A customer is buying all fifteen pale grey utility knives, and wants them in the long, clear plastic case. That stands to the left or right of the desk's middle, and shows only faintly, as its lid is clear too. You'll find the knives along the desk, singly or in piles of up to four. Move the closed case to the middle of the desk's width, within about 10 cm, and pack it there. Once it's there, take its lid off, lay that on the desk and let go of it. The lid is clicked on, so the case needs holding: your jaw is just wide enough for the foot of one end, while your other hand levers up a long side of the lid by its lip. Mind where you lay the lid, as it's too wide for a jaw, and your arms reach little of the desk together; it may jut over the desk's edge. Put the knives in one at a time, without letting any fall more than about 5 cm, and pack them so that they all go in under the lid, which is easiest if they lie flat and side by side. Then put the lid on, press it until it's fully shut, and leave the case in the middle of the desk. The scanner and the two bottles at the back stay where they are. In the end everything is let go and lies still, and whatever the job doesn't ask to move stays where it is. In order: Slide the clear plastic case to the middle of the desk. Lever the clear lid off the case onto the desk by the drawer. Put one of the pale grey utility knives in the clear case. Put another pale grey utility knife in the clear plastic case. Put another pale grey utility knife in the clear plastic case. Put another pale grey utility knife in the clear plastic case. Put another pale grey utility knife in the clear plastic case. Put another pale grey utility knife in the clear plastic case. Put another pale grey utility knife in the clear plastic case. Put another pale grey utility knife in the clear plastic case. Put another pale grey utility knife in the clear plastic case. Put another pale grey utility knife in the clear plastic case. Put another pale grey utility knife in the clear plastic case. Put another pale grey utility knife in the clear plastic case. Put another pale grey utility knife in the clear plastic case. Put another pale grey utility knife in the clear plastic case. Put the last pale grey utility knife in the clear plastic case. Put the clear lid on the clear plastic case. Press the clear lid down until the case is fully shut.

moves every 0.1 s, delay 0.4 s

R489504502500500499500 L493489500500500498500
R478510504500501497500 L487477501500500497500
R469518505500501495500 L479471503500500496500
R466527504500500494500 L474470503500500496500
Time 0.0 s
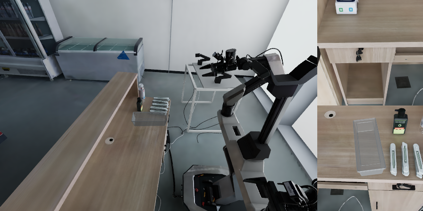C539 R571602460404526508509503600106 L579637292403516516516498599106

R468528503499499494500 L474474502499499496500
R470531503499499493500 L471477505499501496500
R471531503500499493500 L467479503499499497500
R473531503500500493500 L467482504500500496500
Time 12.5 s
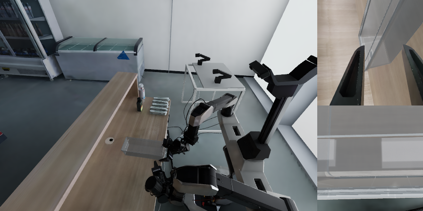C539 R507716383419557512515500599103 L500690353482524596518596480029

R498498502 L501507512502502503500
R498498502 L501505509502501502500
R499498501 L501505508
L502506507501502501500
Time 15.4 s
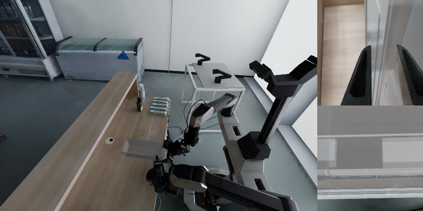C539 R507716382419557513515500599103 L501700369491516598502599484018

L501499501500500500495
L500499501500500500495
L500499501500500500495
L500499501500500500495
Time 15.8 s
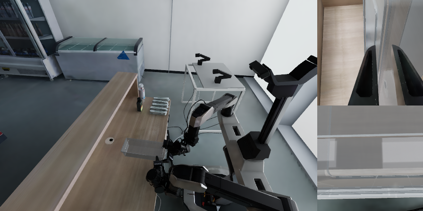C539 R507716382419557513516500599103 L501701369491516598501599484011

L501499501500500500495
L501499501500500500507
hold
L500498501
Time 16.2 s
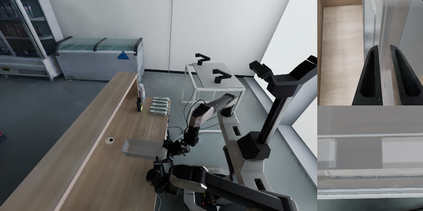C539 R507716382419557513516500599103 L501701369491516598502599484008

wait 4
R500501500 L500497500
R500502501 L500495499501501500500
R500503501 L500494499
R500503501 L500493498502501500500
R501504502 L500492497
R501505503 L501492497
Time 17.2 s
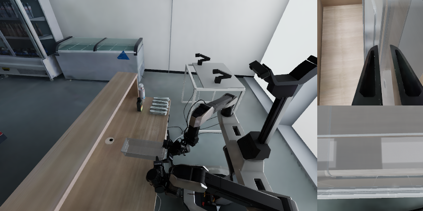C539 R507715382419557513516500599103 L501701369490516598502599484008

R501506503 L501493497
R502506505 L501494498
R502507506 L501495498
R502507506 L501495497
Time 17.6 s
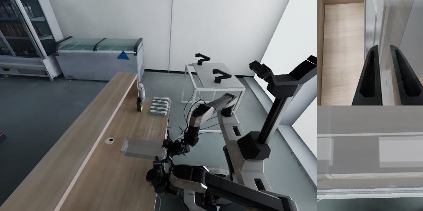C539 R506714381418556511515503599103 L501699369490515598502599485008

R502507507 L500495497
R502507507 L500495497
R502507507 L500494497
R501506507 L500494496
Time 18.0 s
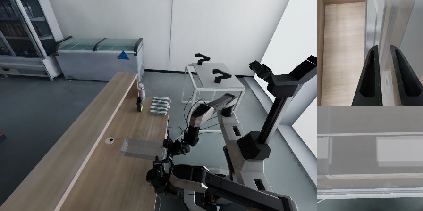C539 R506714380417555511515503599103 L501699368490515598503599485008

R501506507 L499493495
R501505507 L498493495
R500504506 L498493494
R499502506 L496497493
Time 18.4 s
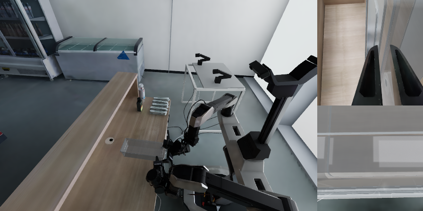C539 R506714380417555510514503599103 L501699368490515598503599485008

R500502504 L498505493
R500502502 L498507493
R500502502 L499508493
R500502502 L499508493
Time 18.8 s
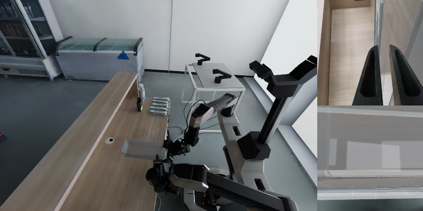C539 R506715382418556511514501599103 L501695369493513599500599487008

R500501502 L499507494
R500501502 L499506495
R500501502 L500504497
R500502502 L501503498
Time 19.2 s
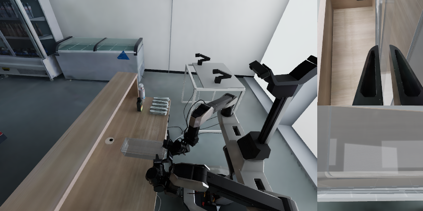C539 R506715382418556511514501599103 L501694369493513599500599487008

R500502502 L501502500
R500501502 L502502500
R500501502 L502502500
R500501502 L501502500
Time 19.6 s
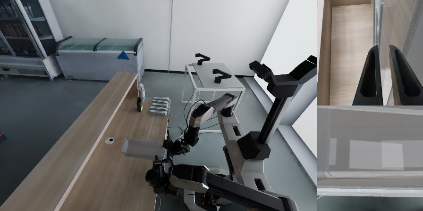C539 R506715382418556511514501599103 L500695367491513599500599487008

hold
R500501502
R500501501
R500501502
R500502502
R500499500 L500497500501500501490
R499497498 L500494500
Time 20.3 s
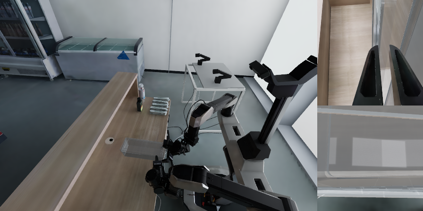C539 R506716382418556511514501599103 L500696367491514599500599486008

R499496496 L500492500
R499494493 L496490501
R500494493 L496488501
R500494493 L496487501501499502494
R500494493499499501514 L495486502502499502494
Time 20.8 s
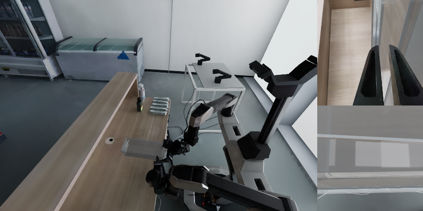C539 R506716382418556512515501599103 L502696367493513599501599487007

R500494493 L494485502502498503494
R508493492 L494486502501498504494
R515489489498498501500 L494487502501499504494
R528487487498498499500 L494488502501499504494
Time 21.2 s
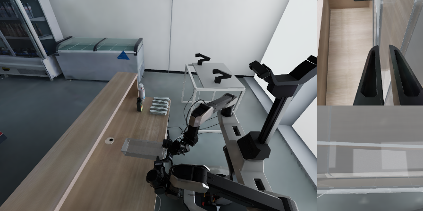C539 R506716382419557513516501599103 L502695367493513599504599487007

R535484484498498498500 L494489502500498503494
R525484483498497499500 L494490502500498503494
R516475494498497500493 L494488502501499504494
R514469508497499499493 L494489501501499504494
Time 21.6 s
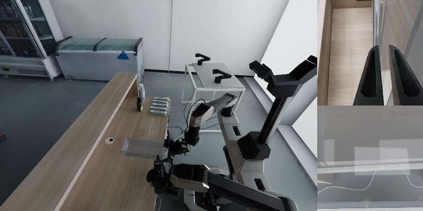C539 R510717384420559514517500598105 L503694367493512599504599488007

R512468512497499499495 L494490501500498503494
R503465516496499500489 L494490502500498503494
R499465520496499500490 L494489502501498504494
R497466524497500500494 L494490502501498504494
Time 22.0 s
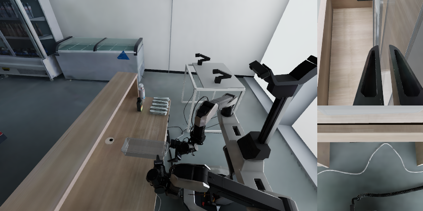C539 R522716384424563514516497599101 L502693367493512599504599488007

R496465524497500500489 L494490502500499504494
R497465525496500500490 L496491501
R496465524496500500494 L497493501
R495467526497500500490 L498495501
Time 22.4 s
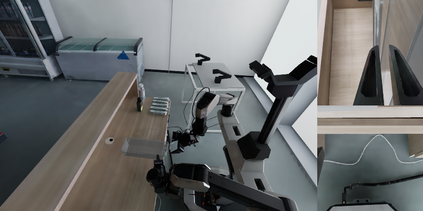C539 R526709392427567513515498599090 L503692367493512599504599488007

R493470528497499501491 L498496501
R493473529498500501495 L498495501
R491478531498500501492 L498495501
R488481531497500502492 L498495500
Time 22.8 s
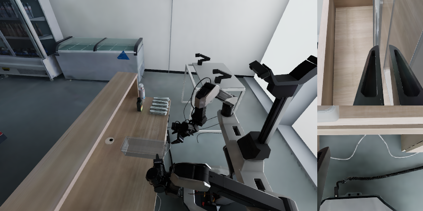C539 R526700405431571512516499599078 L502690367493512599502599488007

R488484533498500502500 L498496500
R486487533499500502494 L506497499499499500494
R485490533498500502494 L513498498497499500494
R485491533 L516498498496500500494
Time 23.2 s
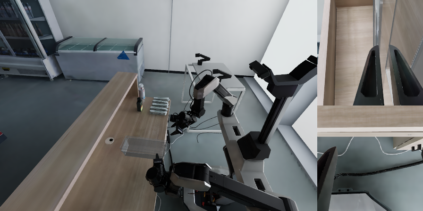C539 R525695418433574511515499599066 L501689367492512599501599488007

R485492534499501502493 L519496499495500500494
R485492534499500502494 L523496499495500500494
R484491533 L525497499495500499494
R483490534500500503494 L522498506496500499494
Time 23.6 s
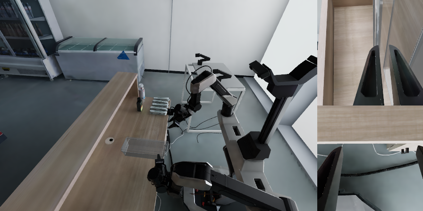C539 R522694432435575510515500599059 L504689366492515599502599485007

R482490534500500503494 L519498513
R483491534 L518498517499501501494
R483492535499500503493 L514498520
R484493535500500502494 L509498523502501501494
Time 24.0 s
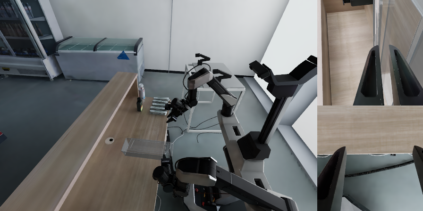C539 R519695445436576510515500599052 L512689365491522597503598478007

R483493535 L506497525503501501494
R484495534500500502494 L506499525503501501494
R484496535500500502494 L506499526503501501494
R484497535 L505498526503501502494
